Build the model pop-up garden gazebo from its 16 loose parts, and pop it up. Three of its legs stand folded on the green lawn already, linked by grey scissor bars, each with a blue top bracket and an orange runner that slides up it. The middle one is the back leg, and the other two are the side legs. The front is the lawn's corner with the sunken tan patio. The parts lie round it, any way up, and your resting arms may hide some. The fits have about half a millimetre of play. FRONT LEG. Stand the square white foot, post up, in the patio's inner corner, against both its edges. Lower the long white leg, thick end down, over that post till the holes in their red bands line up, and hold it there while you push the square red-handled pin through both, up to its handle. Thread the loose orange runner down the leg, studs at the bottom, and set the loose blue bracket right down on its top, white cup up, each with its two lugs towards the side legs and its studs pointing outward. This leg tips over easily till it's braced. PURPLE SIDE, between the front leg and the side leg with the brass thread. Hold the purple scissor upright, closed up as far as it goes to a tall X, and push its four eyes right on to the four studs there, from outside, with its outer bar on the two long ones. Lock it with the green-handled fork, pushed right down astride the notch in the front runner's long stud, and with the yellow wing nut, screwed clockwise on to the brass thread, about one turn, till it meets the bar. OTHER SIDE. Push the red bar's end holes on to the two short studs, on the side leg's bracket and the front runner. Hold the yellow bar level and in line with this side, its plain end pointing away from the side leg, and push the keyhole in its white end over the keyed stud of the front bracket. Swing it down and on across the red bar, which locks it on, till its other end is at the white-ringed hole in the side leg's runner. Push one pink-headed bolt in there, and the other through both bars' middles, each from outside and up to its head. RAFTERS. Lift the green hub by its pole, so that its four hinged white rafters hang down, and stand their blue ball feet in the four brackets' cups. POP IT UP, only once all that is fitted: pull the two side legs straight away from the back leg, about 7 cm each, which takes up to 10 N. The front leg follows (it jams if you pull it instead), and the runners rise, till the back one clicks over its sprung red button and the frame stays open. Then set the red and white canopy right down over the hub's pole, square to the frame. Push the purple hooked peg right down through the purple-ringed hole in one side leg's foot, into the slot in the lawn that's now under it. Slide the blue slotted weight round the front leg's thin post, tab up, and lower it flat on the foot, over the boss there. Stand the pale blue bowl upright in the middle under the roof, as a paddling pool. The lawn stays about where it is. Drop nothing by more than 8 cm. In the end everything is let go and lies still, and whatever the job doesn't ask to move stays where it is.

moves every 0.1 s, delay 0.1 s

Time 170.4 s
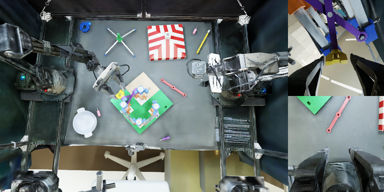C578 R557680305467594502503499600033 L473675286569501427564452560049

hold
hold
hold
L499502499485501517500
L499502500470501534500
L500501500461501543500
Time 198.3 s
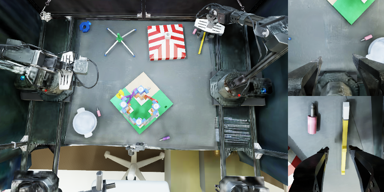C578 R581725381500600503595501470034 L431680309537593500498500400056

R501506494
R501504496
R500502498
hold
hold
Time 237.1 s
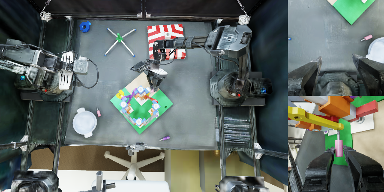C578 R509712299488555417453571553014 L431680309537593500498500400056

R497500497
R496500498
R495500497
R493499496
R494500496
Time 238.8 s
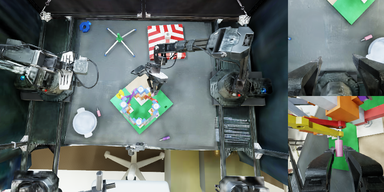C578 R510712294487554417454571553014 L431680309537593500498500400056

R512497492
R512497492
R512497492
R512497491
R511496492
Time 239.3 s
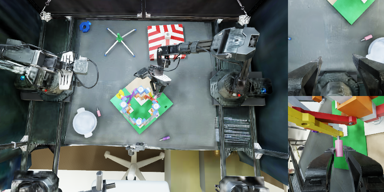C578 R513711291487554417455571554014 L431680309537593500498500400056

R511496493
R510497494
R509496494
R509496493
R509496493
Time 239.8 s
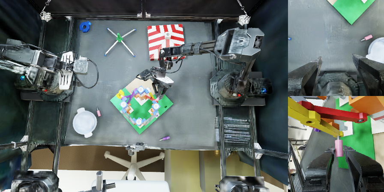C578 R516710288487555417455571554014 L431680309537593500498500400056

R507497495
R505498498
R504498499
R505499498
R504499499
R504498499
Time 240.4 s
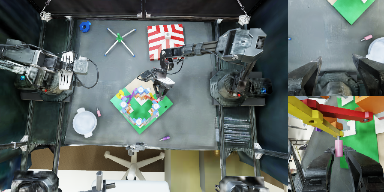C578 R517709287487555417454571554014 L431680309537593500498500400056

R503499500
R503500500
R502500499
hold
R501499500
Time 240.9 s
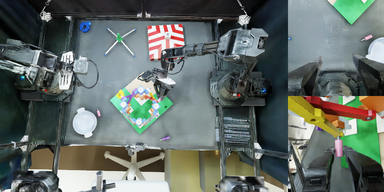C578 R518709287488555417454571554014 L431680309537593500498500400056

R502499501
R501499500
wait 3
R498500499500501500490
R496501498
R494500496
R493500495
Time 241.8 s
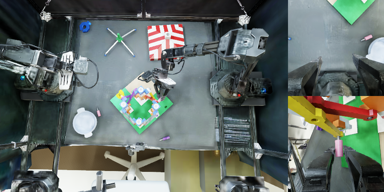C578 R518709286488555417454570554014 L431680309537593500498500400056

R492501495
R491501495
R490501494
R490501493
R492501494
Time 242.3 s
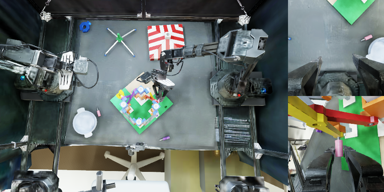C578 R516709285487556418453570554014 L431680309537593500498500400056

R493501495
R495502496
R495501497
R496501497
R496501498
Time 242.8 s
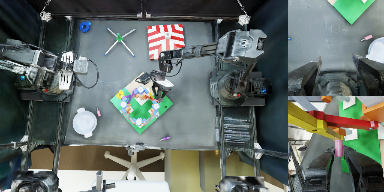C578 R515709284487555418454570554014 L431680309537593500498500400056

R500500500
R500500500
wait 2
R500500499500500500514
R500500500500500500512
R500500499500500500510
hold
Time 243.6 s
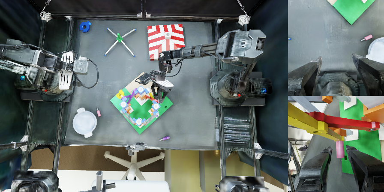C578 R515709284488555417453570554024 L431680309537593500498500400056

R500501503
R501500502
R501496509 L506500500503503495465
R502492515 L513501499507506490465
R506484523502509506500 L523501496511511484478
R508477528504518512500 L530500494513514479495
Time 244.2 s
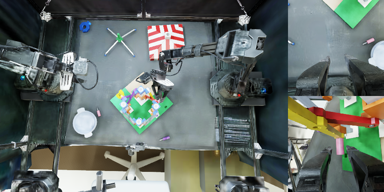C578 R516708286487555417454571554024 L434680309544590502494506400024

R512480523507524517500 L535499493514516476500
R514486516510526518500 L539498492514516475500
R516491511514525518500 L536500489513518476500
R518492510516525518500 L532504487513520477500
R520493511519522518500 L521512484512522479500
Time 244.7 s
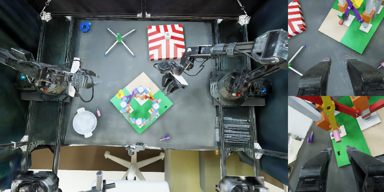C578 R522701294447557438462549578024 L450679305574567504478530407022

R521493510521520517500 L512519481511525482500
R524493511523519515500 L498531476510529487500
R527492512524518514500 L487539475508530491500
R531492515524517510500 L478547474505531499500
R534492518522516506500 L473553473504531506500
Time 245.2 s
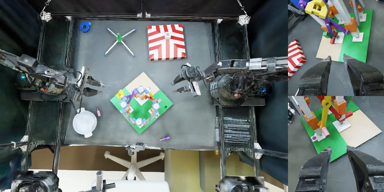C578 R531695299418553478479507598024 L452689295585549480454549426022

R526493518516514502500 L471552474499528513500
R521498513510509497500 L481532484496516511500
R515504508505505494500 L489516493498507507500
R521503509504507490500 L485522490498510510500
R527496508502509483500 L480531485495515518500
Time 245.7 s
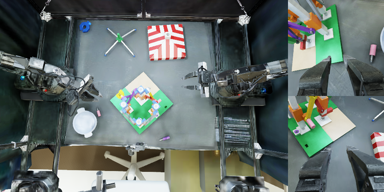C578 R542691305415553503494486599024 L445704287569558456428543445022

R530489506501509476500 L478535484492517524500
R527483500497508470500 L483527488491516523500
R524479496494507467500 L485522489492515521500
R518479494492505469500 L489515493493511517500
R515482496491506471500 L491510495495508513500
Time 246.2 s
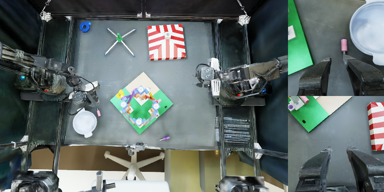C578 R554685306442581509499488599024 L437717281534570437408512463022

R509485497492505478500 L496505498497504507500
R504487497493503483500 L499501499498501503500
R500492498496501490500
R498497500498501495500 L501498500
R496498501 L502498501
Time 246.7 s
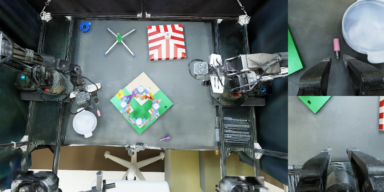C578 R558680304466594502502499600024 L435720280524571433405502468022

R496499502 L501499500
R495500503 L502498500
R495499503 L502498500
R496499503
R498500501
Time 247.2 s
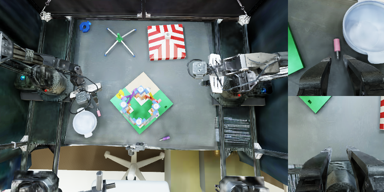C578 R558680304467594501503500600024 L435719280524570433405501467022

hold
hold
hold
L501500498503497495485
L503499496505493490485
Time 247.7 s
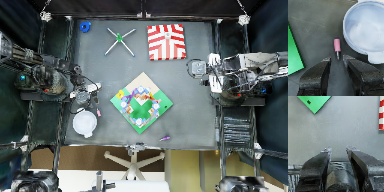C578 R557680305467594502503499600024 L436719280526570434406503466018

L499501496510489486493
L496503499514486484500
L494504502516486488500
L494504504514487493500
L492506505510491498500
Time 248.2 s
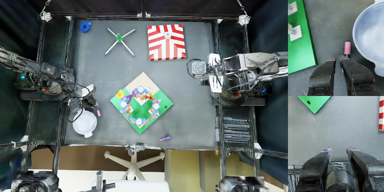C578 R557680305467594502503499600024 L438717279553570452417530453004

L491507506511488504500
L491508506513485508500
L491507503515484513500
L494503501516485516500
L492504502513481522500
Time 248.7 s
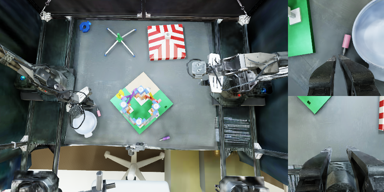C578 R557680305467594502503499600024 L435719281553581476425533443004

L489505499510479526500
L490503499506479526500
L491502499504480526500
L493507499501480525500
L495512498500480525500
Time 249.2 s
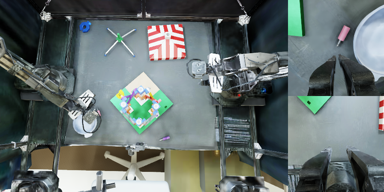C578 R557680305467594502503499600024 L431721281523597499437514424004

L497519498500487517500
L499523499500493510500
L500521500500498504500
L501516501
L500509502
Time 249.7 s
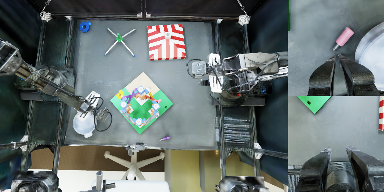C578 R557680305467594502503499600024 L430729280503600500449502414004

L498505503
L497503504
L497503504
L497503504
L497502503
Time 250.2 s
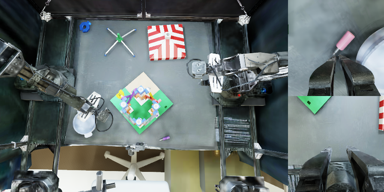C578 R557680305467594502503499600024 L431730280504600500449501414004

L498501503
L498501502
L498501501
L499500502
hold
L501500499
L503500498
L504500497
L507499495500501501500
L509499493
L500500500
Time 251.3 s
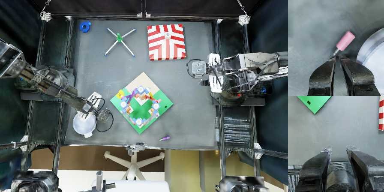C578 R557680305467594502503499600024 L431730280502600501448502415004

L500500500
hold
hold
hold
L499493500
L499487501
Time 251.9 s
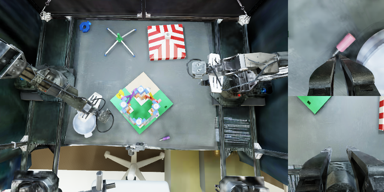C578 R557680305467594502503499600024 L431730280502600500447501415004

L504476505500503494517
L510468509500506487517
L519475516500510479510
L527485521499512473500
L535493525498513470500
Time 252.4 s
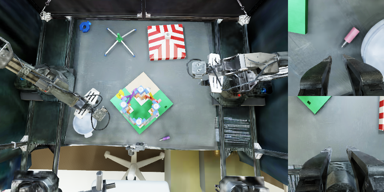C578 R557680305467594502503499600024 L435722284519598500441511420020

L539496529497513469500
L540495529495513470500
L539495527493514472500
L526495517492514478500
L509498505492512488500
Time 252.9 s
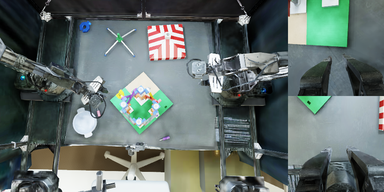C578 R557680305467594502503499600024 L452719297558580486436534431020

L497501495490517491500
L483502482485524494500
L471502475480525497500
L463502467477525503500
L462502465475524506500
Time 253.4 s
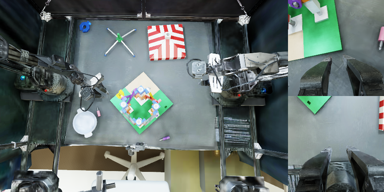C578 R557680305467594502503499600024 L448719293558567454422530445020

L466500471476520509500
L471498476477516510500
L480497483482512508500
L488496489485509506500
L494497494491505504500
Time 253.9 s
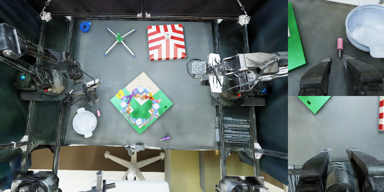C578 R557680305467594502503499600024 L434720283534553422407504463020

L499498498496502502500
hold
L502499500
L502499500
L502499500
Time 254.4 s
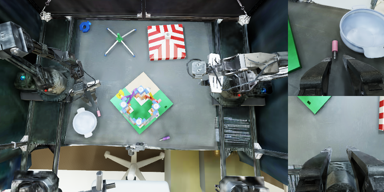C578 R557680305467594502503499600024 L433720282529550418406500466020

L502499500
hold
hold
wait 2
L502504495499501499500
L505508490499503499500
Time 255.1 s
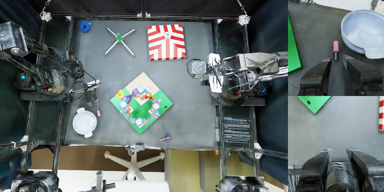C578 R557680305467594502503499600024 L434720282530549418406500465020

L507513481499506499500
L508517475500507499500
L506517476500504500500
L504515480
L504512484
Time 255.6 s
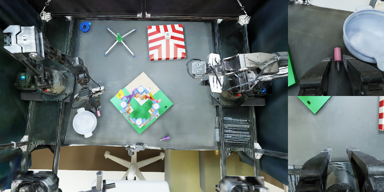C578 R557680305467594502503499600024 L437725274526548416405500470020

L504511486
L501508491
L499504495
L498501498
L499500498
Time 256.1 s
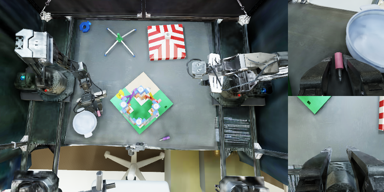C578 R557680305467594502503499600024 L439729270527547416405499469020

L497501497
L498501498
L498500499
L498500499
hold
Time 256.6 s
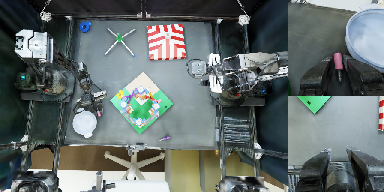C578 R557680305467594502503499600024 L438729270526548416405500470020

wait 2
L499500500501501500480
L499500500501501500480
L500499500500500500487
L501499500500500500488
L501499500500500500488
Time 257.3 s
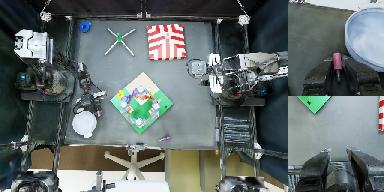C578 R557680305467594502503499600024 L438729269525548416404500471013

hold
hold
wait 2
L503494502
L506488504
L513480513500496500490
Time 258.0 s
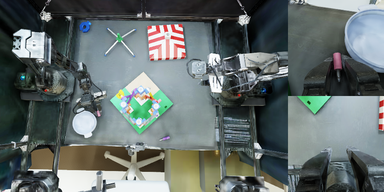C578 R557680305467594502503499600024 L438728269525548416404500472013

L518475522501493500490
L527479537501484499490
L533485547502478499490
L537493555501472499490
L540496559501470499490
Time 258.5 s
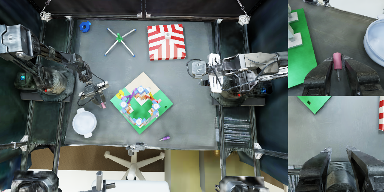C578 R557680305467594502503499600024 L448719282540549423411500454013

L540499561500469500490
L540499562500469500490
L540499563500468499490
L539501563500468500490
L539502564500468500490
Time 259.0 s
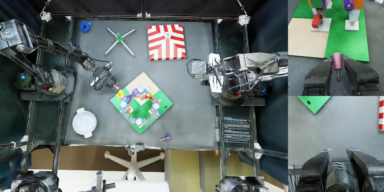C578 R557680305467594502503499600024 L465718308571549449441501419013

L539501565500468500490
L537502563500469500490
L535504562500470500490
L528511551500476500490
L522515540500481500490
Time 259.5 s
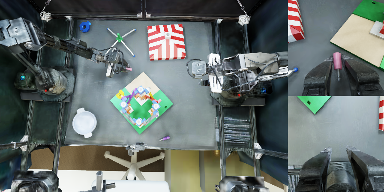C578 R557680305467594502503499600024 L481718334586549485482501402013

L513517524500488501490
L508515514500493500490
L504509506
L503503504
L502500501
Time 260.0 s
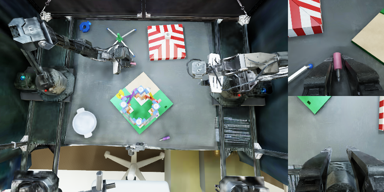C578 R557680305467594502503499600024 L485724342587549498497500400013

L502499502
L502500502
L502500502
L502499501
hold
hold
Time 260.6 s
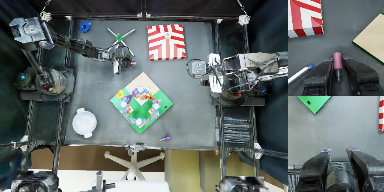C578 R557680305467594502503499600024 L485724342587549498497500400013

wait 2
L500504499
L500507500
L500505500
L501505501
L501506501
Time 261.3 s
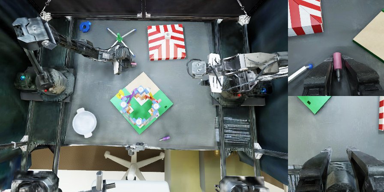C578 R557680305467594502503499600024 L485726342587549498497501400013

L501505500
L500504500
L500504500
L499505500
L499504500
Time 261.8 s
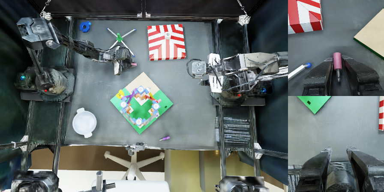C578 R557680305467594502503499600024 L485728342587549498497501400013

L500502501
hold
hold
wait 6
L500501501500500500516
L500500500500500500516
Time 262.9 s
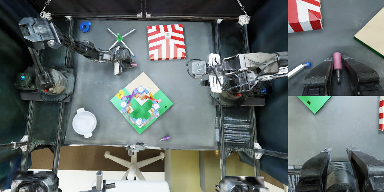C578 R557680305467594502503499600024 L485729342587549498497501400014

L500500500500500500513
hold
hold
hold
hold
R488505505500500501513 L494495499
